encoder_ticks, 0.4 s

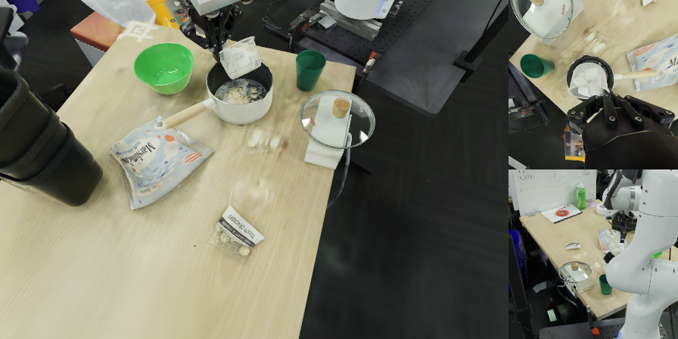R joints -22 11 13 -129 2 141 96, 538 -75 166, 3 7 -100, 95 -30 1, 6. Camera 867 304 577, -35 -30 -88, -64 77 -1
1800,2177,2193,580,2071,3648,3137,6

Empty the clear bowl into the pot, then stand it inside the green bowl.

1798,2173,2194,580,2067,3637,3137,0
